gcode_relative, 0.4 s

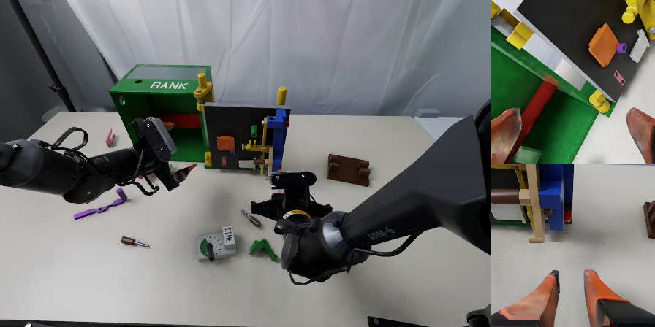R 309 -108 58, 86 -4 -51, -5 -100 0, 24. L 394 144 138, 79 -48 -37, -59 -47 -65, 99. Camera -14 -12 481, 72 0 -70, 0 -100 0

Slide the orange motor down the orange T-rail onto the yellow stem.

T1 G91 G1 X0.0 Y0.0 Z0.0 A0.0 B0.0 C0.0 S24.0
T2 G91 G1 X-0.5 Y42.6 Z-12.7 A-3.5 B7.6 C13.6 S99.7
